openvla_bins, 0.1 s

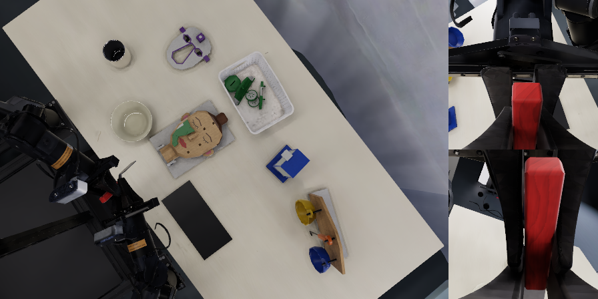R -246 85 871, -37 -92 13, 82 -39 -42, 14. L -254 98 844, 58 60 56, -82 39 42, 14. Camera 1175, 0 -4 -100

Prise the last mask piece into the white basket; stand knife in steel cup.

128 128 128 128 128 128 135 128 128 128 128 128 128 0
